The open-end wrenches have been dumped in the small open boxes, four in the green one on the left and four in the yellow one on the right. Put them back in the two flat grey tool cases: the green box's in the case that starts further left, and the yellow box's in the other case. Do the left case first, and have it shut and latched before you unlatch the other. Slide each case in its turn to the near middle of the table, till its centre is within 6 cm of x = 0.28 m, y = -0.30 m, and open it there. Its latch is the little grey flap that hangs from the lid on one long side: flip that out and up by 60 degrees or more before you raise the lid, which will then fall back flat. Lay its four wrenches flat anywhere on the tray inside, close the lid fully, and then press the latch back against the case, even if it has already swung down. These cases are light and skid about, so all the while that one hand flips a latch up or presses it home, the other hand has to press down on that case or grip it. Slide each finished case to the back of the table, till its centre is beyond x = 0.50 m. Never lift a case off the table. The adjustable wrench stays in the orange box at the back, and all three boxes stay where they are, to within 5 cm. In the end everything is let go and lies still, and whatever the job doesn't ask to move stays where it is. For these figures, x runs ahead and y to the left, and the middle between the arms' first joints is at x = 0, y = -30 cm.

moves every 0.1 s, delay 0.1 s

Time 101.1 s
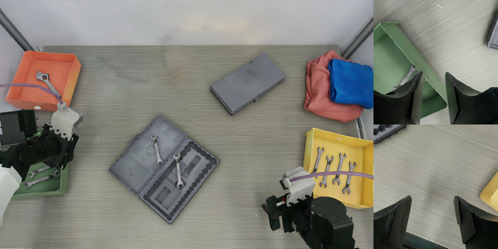C568 R558687272473568568593501536061 L410693304522589541581507442032

L441495485505559495500
L452508490506547495500
L465519494506536495500
L489532495505524493500
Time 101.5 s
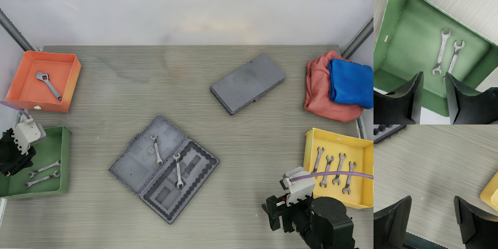C568 R558687272473568568593501536061 L385696301535589530552508415032

L504536500505515493500
L512530503505508492500
L515526501504504492500
L514516503504502492500
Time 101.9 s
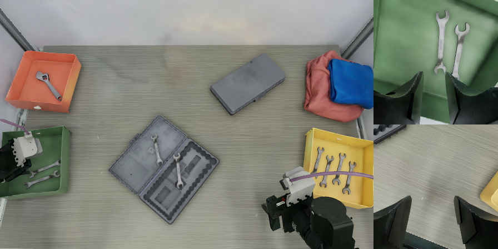C568 R558687272473568568593501536061 L384706299540589524542505409032

L512507504504501493500
L512502505504501493500
L513501504503501493500
L513502503503500492500
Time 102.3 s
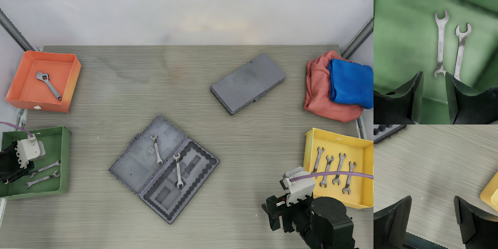C568 R558687272473568568593501536061 L384708299539589524541507409032

L513502503503500492500
L513502502503500493500
L510501501502500494500
L507500501501500496500
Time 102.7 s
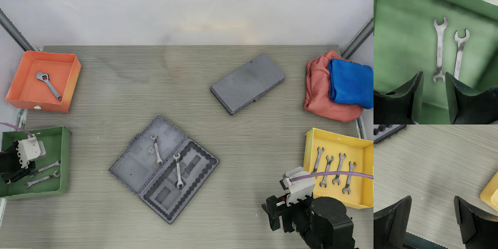C568 R558687272473568568593501536061 L387709299544586526541506409032

L503498502
hold
hold
hold
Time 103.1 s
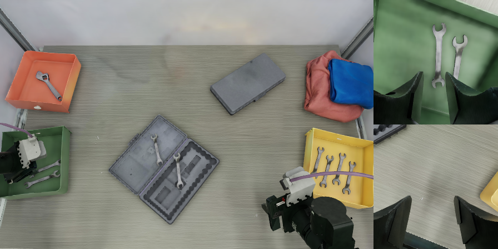C568 R558687272473568568593501536061 L388708300546585527541506409032

L498499500
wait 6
L501501501
L503504501499501500500
L508510502497503499500
L513515504496505498500
L513518505495505497500
L513518505495505497500
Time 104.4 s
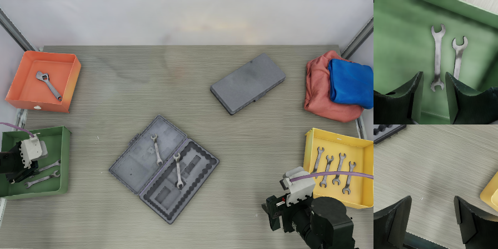C568 R558687272473568568593501536061 L389712300548585523540502408032

L509513504497504498500
L506508502498502499500
L504504502
L504504502
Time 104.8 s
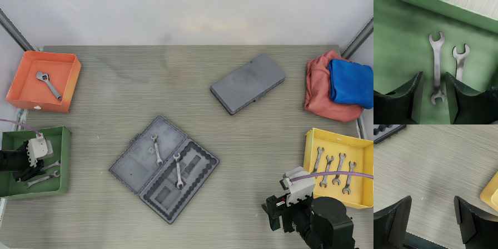C568 R558687272473568568593501536061 L390715301550584520539499408032

L504504502
L504504501
L505504501
L505504501
L504504501
L504503501
L503503500
L502503499
